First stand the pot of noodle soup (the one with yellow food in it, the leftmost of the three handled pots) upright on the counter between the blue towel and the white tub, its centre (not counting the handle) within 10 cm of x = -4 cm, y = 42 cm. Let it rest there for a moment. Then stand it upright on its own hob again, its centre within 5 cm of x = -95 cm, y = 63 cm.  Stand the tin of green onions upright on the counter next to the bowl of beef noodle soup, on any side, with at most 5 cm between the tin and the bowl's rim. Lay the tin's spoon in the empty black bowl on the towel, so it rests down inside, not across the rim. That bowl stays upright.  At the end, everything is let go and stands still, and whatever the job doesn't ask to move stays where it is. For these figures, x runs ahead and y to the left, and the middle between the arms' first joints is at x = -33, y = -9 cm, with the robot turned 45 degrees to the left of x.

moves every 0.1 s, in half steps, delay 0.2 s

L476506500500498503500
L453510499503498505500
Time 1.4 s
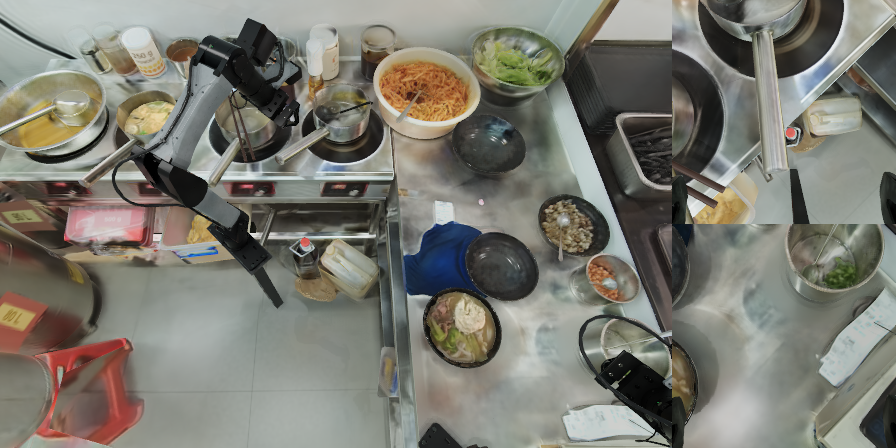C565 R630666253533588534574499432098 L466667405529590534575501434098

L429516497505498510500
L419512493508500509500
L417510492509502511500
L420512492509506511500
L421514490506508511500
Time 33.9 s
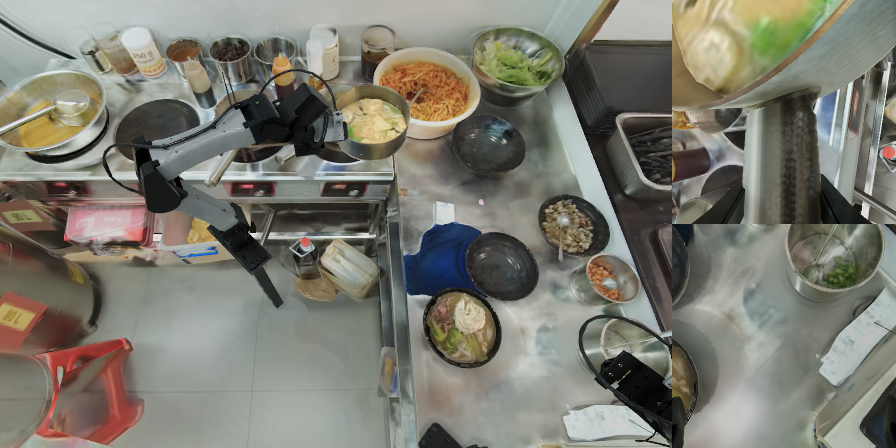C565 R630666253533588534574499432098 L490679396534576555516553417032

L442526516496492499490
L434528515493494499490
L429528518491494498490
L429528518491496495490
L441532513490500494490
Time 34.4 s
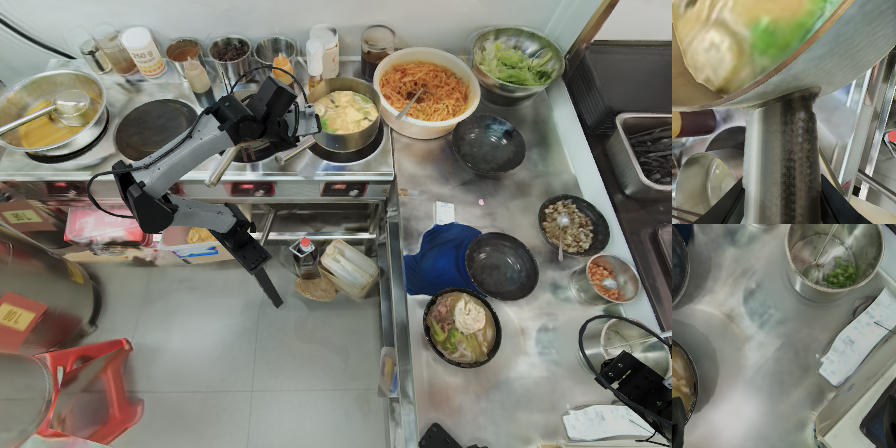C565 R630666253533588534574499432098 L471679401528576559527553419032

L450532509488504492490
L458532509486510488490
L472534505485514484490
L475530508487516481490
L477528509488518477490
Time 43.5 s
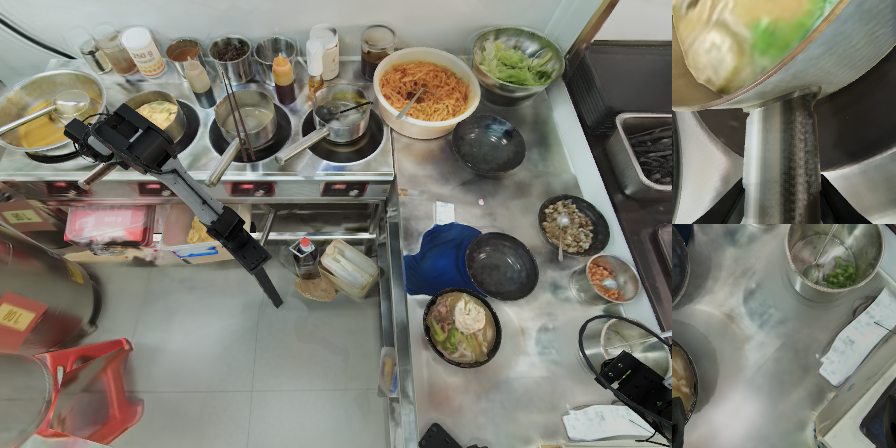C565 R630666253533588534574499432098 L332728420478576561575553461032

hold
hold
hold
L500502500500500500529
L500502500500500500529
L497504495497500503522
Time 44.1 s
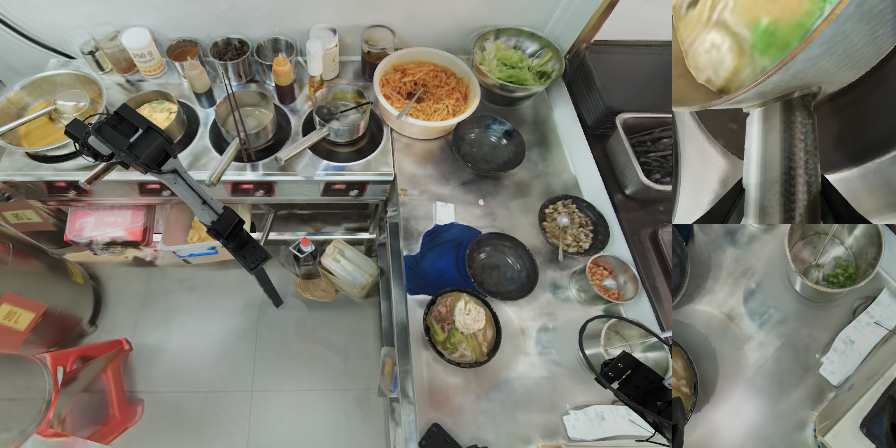C565 R630666253533588534574499432098 L333728420479576562576552462034

L472518468481492513500
L463522460477488517500
L464524462477488517500
L471506451470484519510
L477486441467480519510
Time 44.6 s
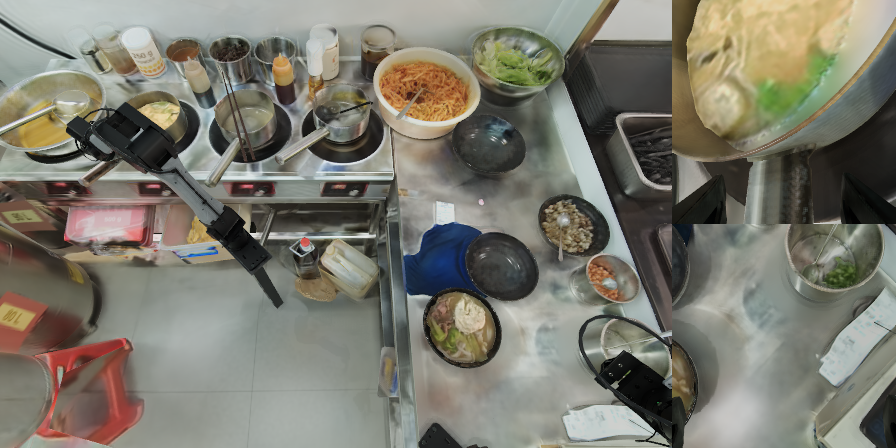C565 R630666253533588534574499432098 L337726425488570570578551463059

L490446426467480519512
L497414421472480521508
L498396416479484519506
L496394415483486517500
L490406426486488517500
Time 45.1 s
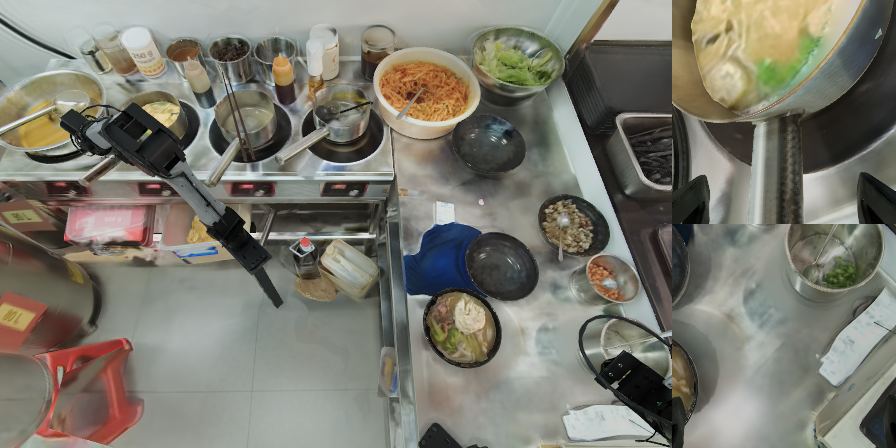C565 R630666253533588534574499432098 L340716417482577562577550461076

L487412439487492518500
L484444457488494516500
L479472472487494515500
L481492479488494511500
L481496479487492510500
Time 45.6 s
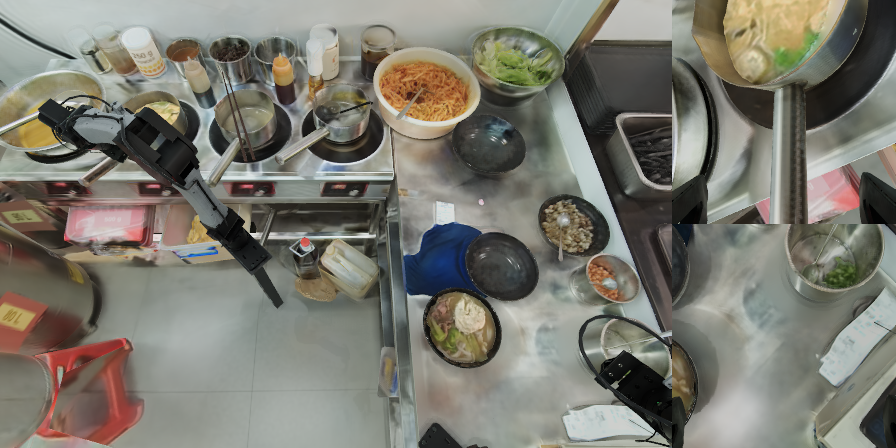C565 R630666253533588534574499432098 L342701408479577560577551462077

L481496479487492510500
L481496479487492510500
L483496480488492508500
L486498483491492508500
L489500485493494505500
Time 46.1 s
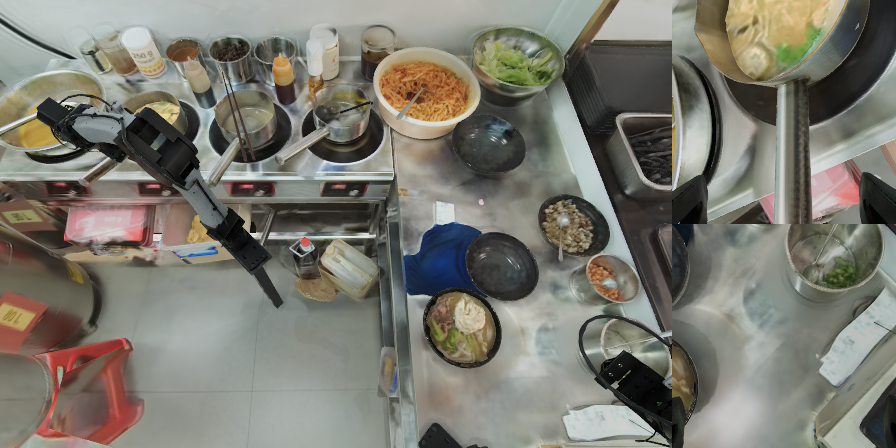C565 R630666253533588534574499432098 L342700408477578559576552461077

L494500489495496503500
L497500495
hold
hold
hold
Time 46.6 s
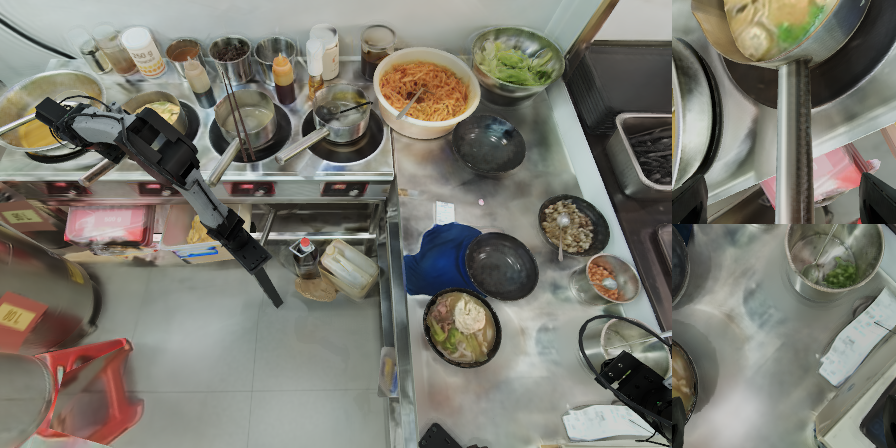C565 R630666253533588534574499432098 L340700405473580554576552461077

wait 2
R514514512499502502495
R526530525497502503495
R541550538495504506487
R543566545492504512489
R544570543491506511494
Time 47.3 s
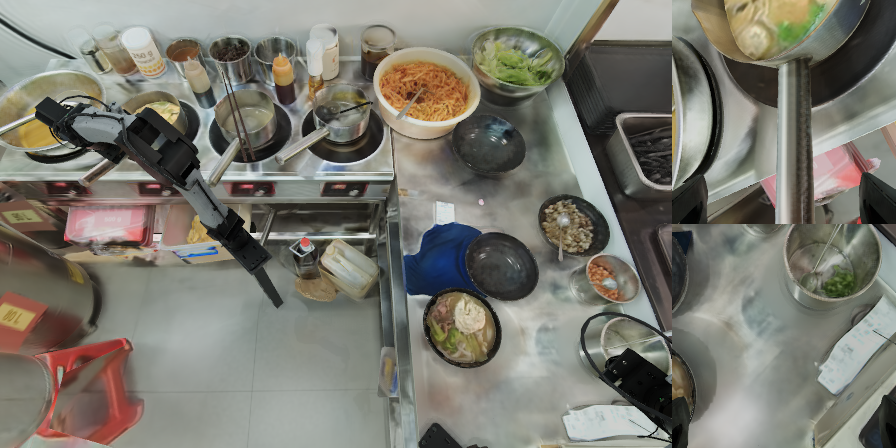C565 R633667255534588535574498432091 L340700405473580554576552461077

R544568543492508509488
R543568542492508509489
R544570543491508511495
R528554529492506509500
R529550530493506508489
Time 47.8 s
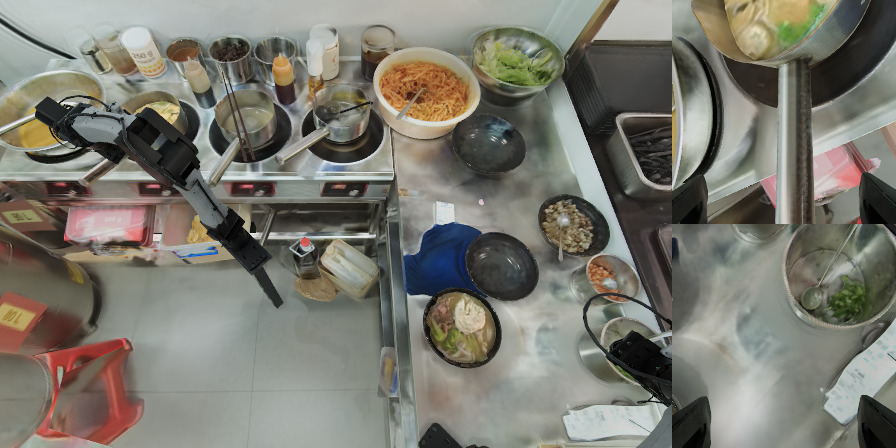C565 R643677264531590532573500431073 L340700405473580554576552461077

R537546537495506503489
R547556546493506505494
R535540536495506503500
R538532535497506500489
R540524540498506499489
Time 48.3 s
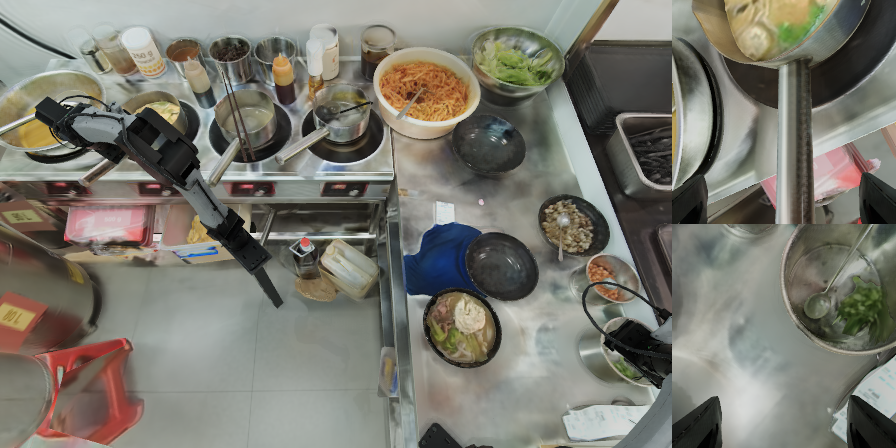C565 R651691272524594525571501429062 L340700405473579554576552461077

R543530542498506499494
R535532536496506502500
R526518528
R523510525500504497493
R520510523501504498493
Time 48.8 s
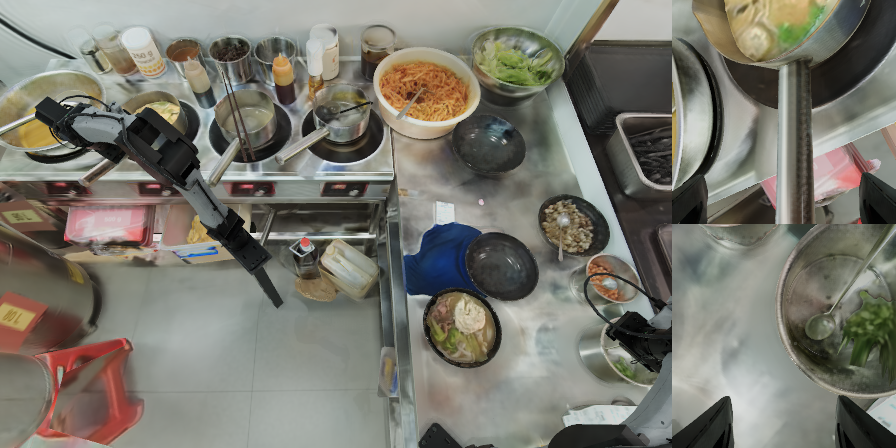C565 R657698278523595523569501428051 L340700405473579555576552461077

R520510523
R519512521
R519510521498502499500
R517508520
R516508519
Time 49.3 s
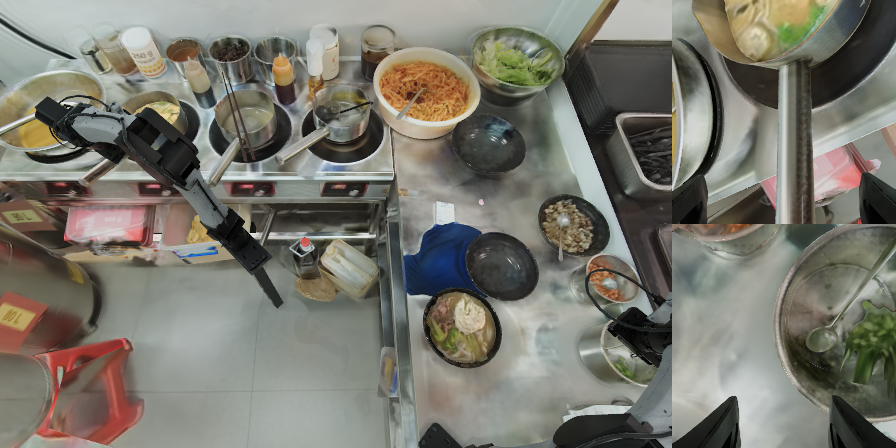C565 R660702281522595522568501427045 L340700405473579555576552461077

R513508516
R510504513
R508502512
R506500511
R506500511
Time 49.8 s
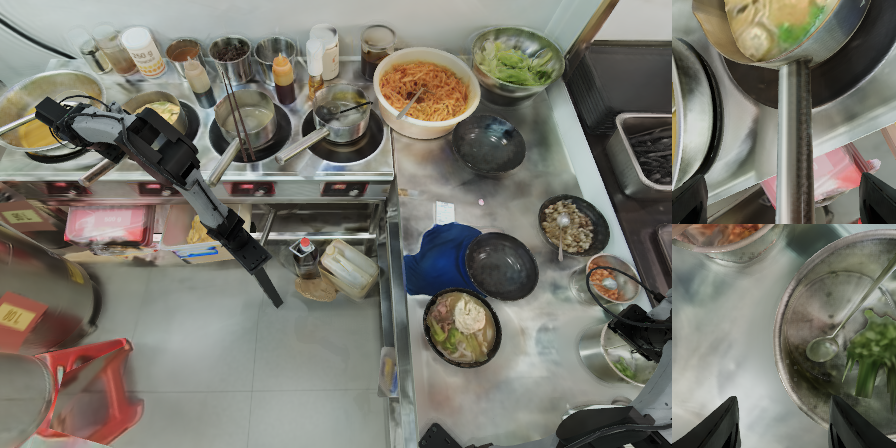C565 R662703282522595521568501427045 L340700405473579555576552461077

R506500511
R506500511
R505500507
R505500504
R503498503
hold
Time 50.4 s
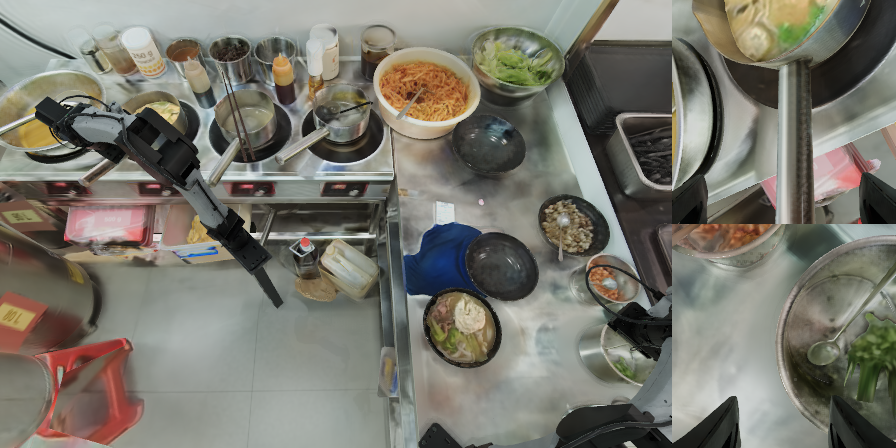C565 R662703283523595521568500427045 L340700405473579555576552461077

hold
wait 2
R505518504
R511536509
R512562510
R506582508493500508500
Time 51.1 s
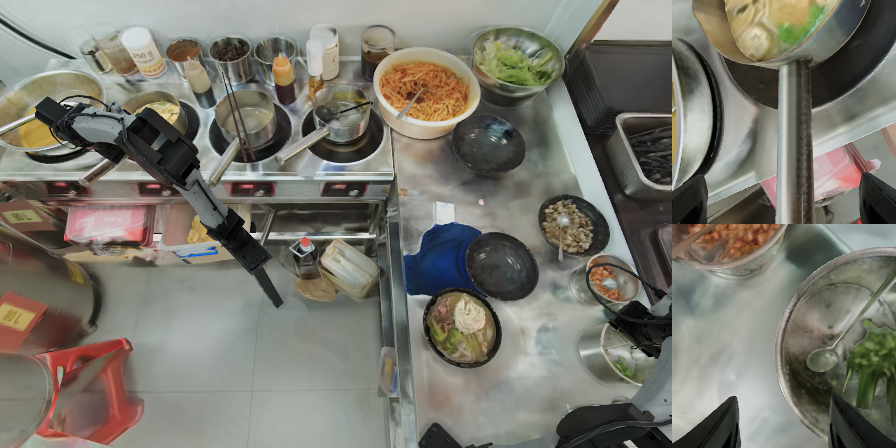C565 R664703285525594523568500426045 L340700405473579555576552461077

R494574498494500510500
R493568496492500509500
R494558498495500506500
R496558499495500506500
R490558494494500510500
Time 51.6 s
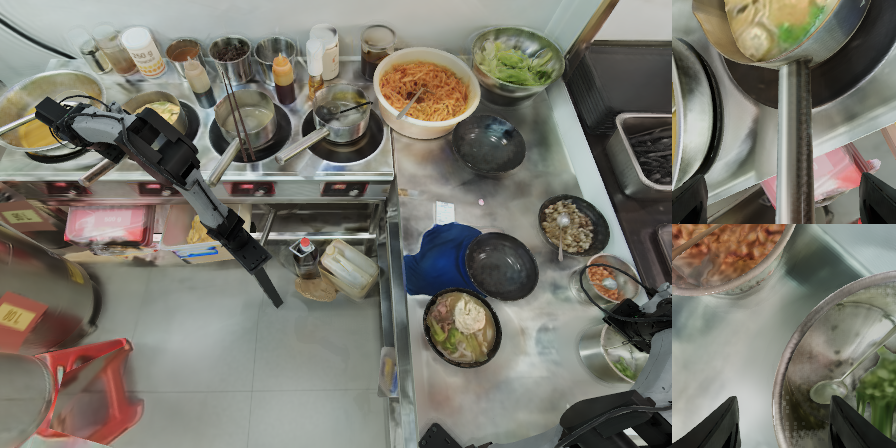C565 R668712288526594524568500426045 L340700405473579555576552461077

R491552492494500510500
R491546492495500506500
R491542492495500506500
R489540491493500508500
R489542491495500509500
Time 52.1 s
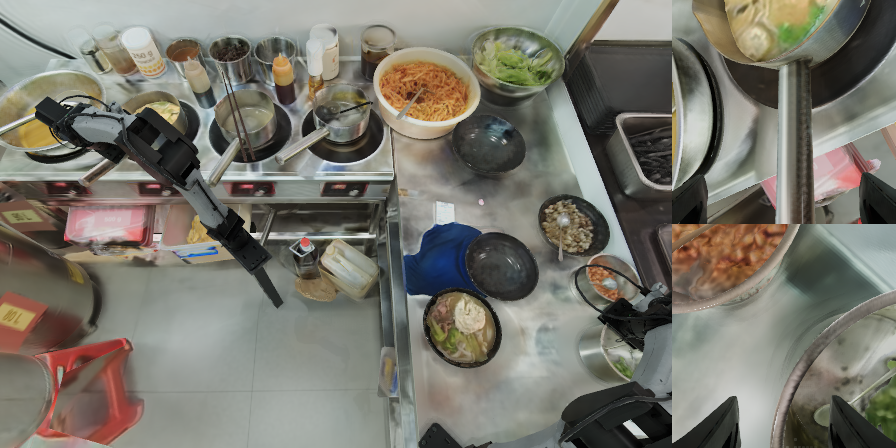C565 R670718290526594523568500426045 L340700405473579555576552461077

R491540492496500507500
R490536494495500506500
R487532491495500506500
R485530490496500507500
R485526487496500507500
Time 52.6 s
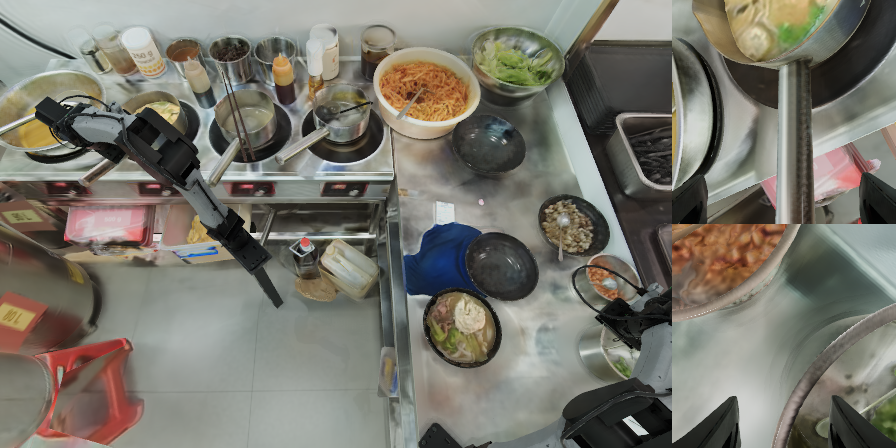C565 R671722291526594523568500426045 L340700405473579555576552461077

R483526486495500506500
R485524487495500506500
R485522487496500507500
R488514490498500506500
R492510493
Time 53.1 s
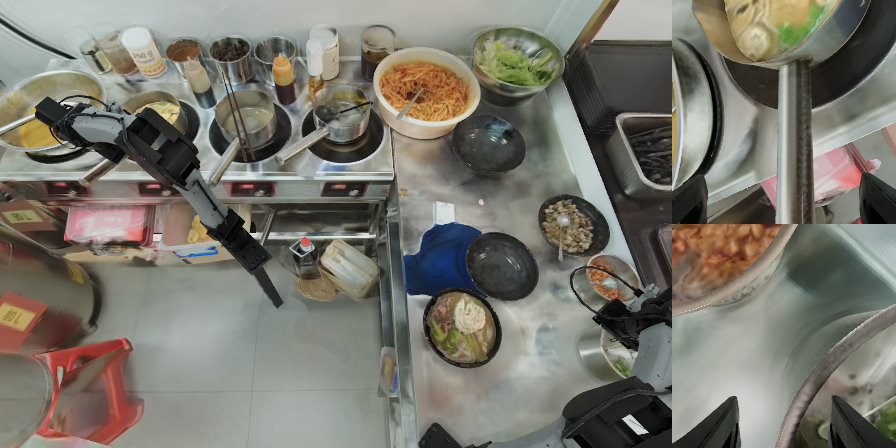C565 R670724290525594522568500426045 L340700405473579555576552461077

R495504496
hold
hold
hold
R500500497499500502460
R500498497500500500460
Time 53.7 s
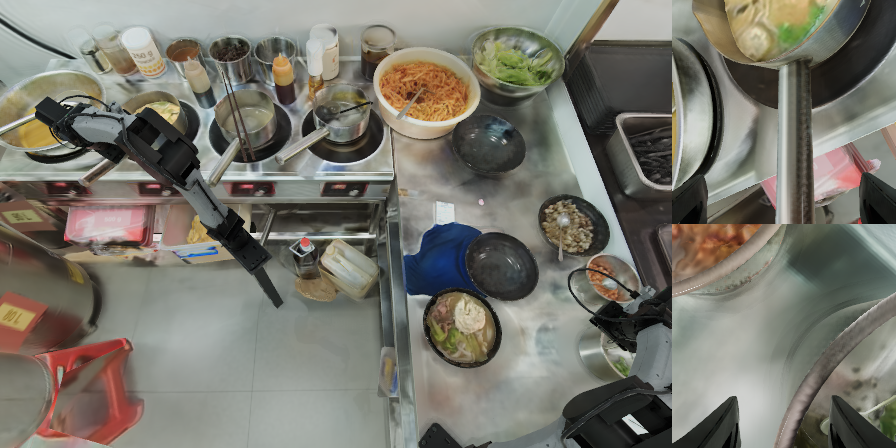C565 R669725290523595521568500426045 L340700405473579555576552461077

R502498501500500500480
R503498503
R503498503
hold
R502498501
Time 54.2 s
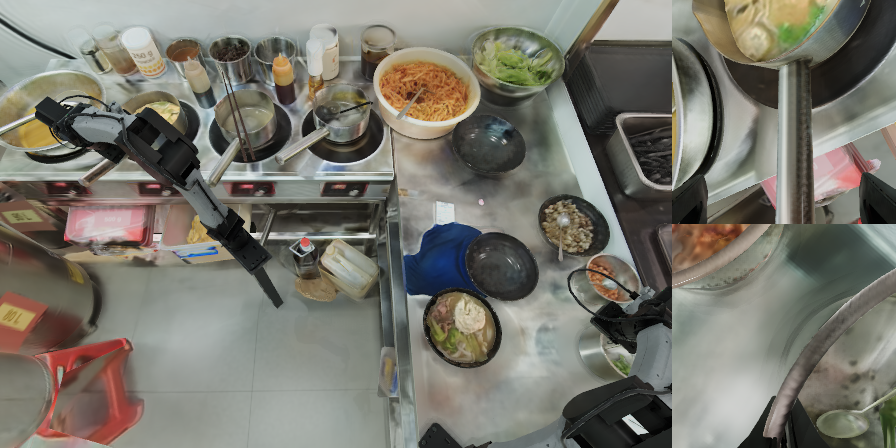C565 R669725289523595520567500426005 L340700405473579555576552461077

R502498501
R502498501
R503498503
R502498501
R503498503
R500498503
R503498503
R502498501
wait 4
R499476502
R496456502
R475442502
R458432506504502493496
R449430507503502490496
R431432504505502488496
R423444494505504488496
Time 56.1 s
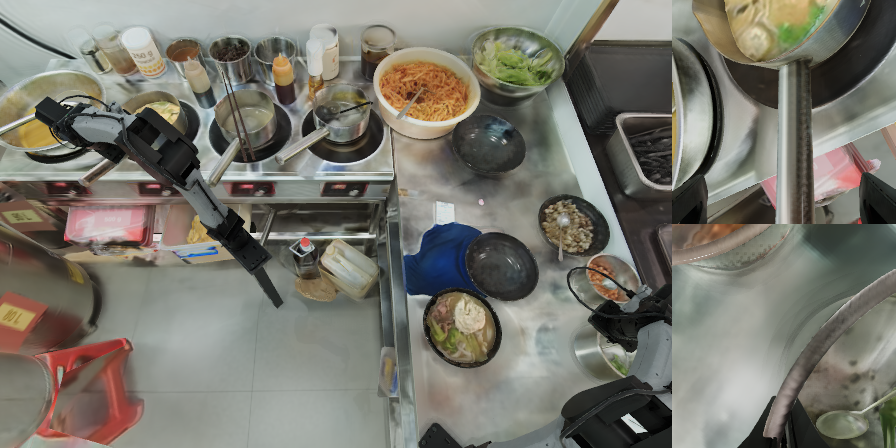C565 R665724289518597519568502427005 L340700405473579555576552461078

R418460491502506489496
R418468491501508490496
R418468491502508489496
R423468489502508489496
R424468487503508487496
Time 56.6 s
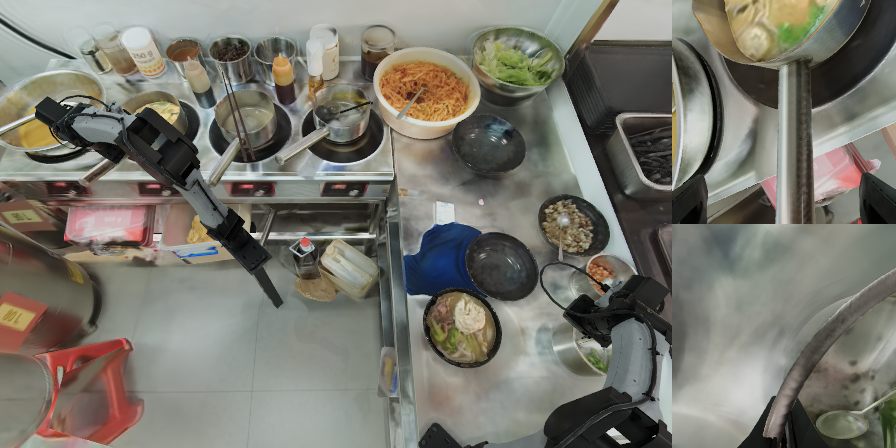C565 R648719291517596520570503429005 L340700405473579555576552461078

R425470489503510487496
R427474487502510489496
R437490488503510490496
R454502486503510490496
R466510484502510489496
